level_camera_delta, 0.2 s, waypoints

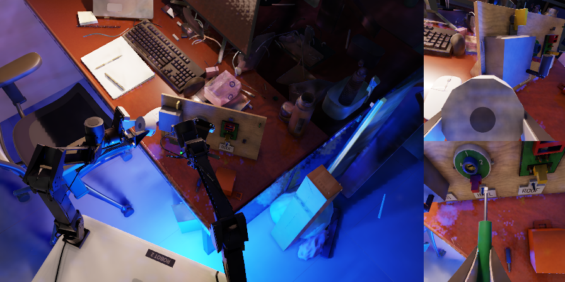R -55 1085 610, 4 86 52, 94 15 -31, 15. L -263 1134 733, 83 24 51, 56 -23 -80, 71. Camera 1244, 0 86 51, 100 0 0

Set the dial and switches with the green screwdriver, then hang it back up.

R508496496504504514485 L510486467501491496459
